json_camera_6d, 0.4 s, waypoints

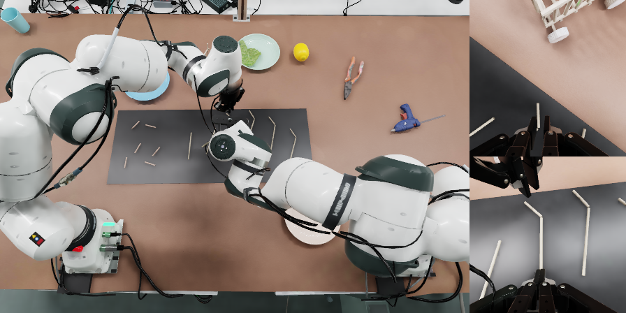R -17 -55 1093, 5 -9 100, 99 9 -4, 3. L -19 -188 1103, 1 34 94, 77 -60 21, 15. Camera 1017, 0 -36 -93
{"right": {"position": [-0.017, -0.055, 1.093], "rotation": [0.090, -0.992, -0.091, 0.995, 0.094, -0.040], "gripper": 0.003}, "left": {"position": [-0.019, -0.188, 1.103], "rotation": [-0.635, -0.723, 0.272, 0.772, -0.600, 0.209], "gripper": 0.015}}

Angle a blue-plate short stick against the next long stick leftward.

{"right": {"position": [-0.017, -0.055, 1.093], "rotation": [0.090, -0.992, -0.092, 0.995, 0.094, -0.042], "gripper": 0.000}, "left": {"position": [-0.076, -0.224, 1.068], "rotation": [-0.749, -0.618, 0.241, 0.663, -0.700, 0.267], "gripper": 0.015}}
